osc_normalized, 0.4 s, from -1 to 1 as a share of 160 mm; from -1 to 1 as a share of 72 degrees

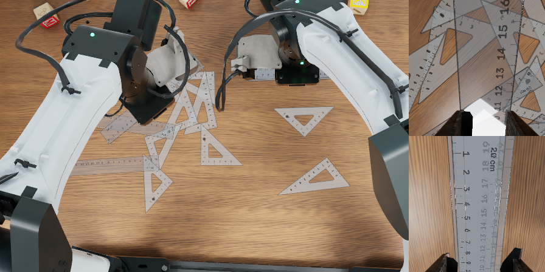R 370 -55 38, 2 -1 -100, 100 3 2, 40. L 299 184 82, -1 1 -100, -75 -66 0, 27. Camera 139 2 851, 13 11 -99, 3 -99 -11

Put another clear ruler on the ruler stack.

[-0.101, -0.045, 0.241, 0.028, 0.000, -0.075, 0.09, 0.006, -0.013, -0.003, 0.000, 0.001, -0.004, 0.55]
